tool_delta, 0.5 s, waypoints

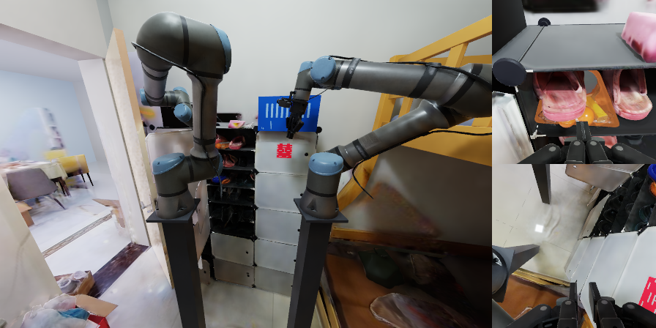R 229 97 792, -16 98 13, -24 -17 96, 16. L -248 115 1042, 21 42 88, 97 0 -24, 0. Camera 387, 0 30 95, 100 0 0

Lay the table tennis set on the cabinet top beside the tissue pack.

R545472531507503448499 L500500500500500500501
